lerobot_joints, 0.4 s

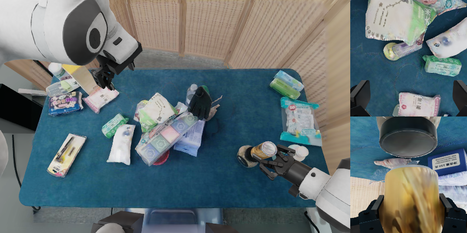R joints -2 -10 -30 -160 80 125 -12, 403 -293 169, 56 65 -51, -76 65 0, 50. L joints 6 -3 -9 -110 0 107 71, 542 222 368, -1 0 -100, -87 49 1, 85. Camera 244 12 848, 36 5 -93, 12 -99 -1
{"right_j1.pos": -1.8, "right_j2.pos": -9.5, "right_j3.pos": -29.6, "right_j4.pos": -160.2, "right_j5.pos": 80.3, "right_j6.pos": 125.0, "right_j7.pos": -11.7, "right_grip.pos": 59, "left_j1.pos": 6.3, "left_j2.pos": -3.4, "left_j3.pos": -9.2, "left_j4.pos": -110.2, "left_j5.pos": -0.4, "left_j6.pos": 106.7, "left_j7.pos": 71.4, "left_grip.pos": 100}

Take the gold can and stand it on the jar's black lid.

{"right_j1.pos": -1.8, "right_j2.pos": -8.4, "right_j3.pos": -29.9, "right_j4.pos": -159.8, "right_j5.pos": 80.9, "right_j6.pos": 124.3, "right_j7.pos": -12.5, "right_grip.pos": 12, "left_j1.pos": 6.3, "left_j2.pos": -3.4, "left_j3.pos": -9.2, "left_j4.pos": -110.2, "left_j5.pos": -0.4, "left_j6.pos": 106.7, "left_j7.pos": 71.4, "left_grip.pos": 100}
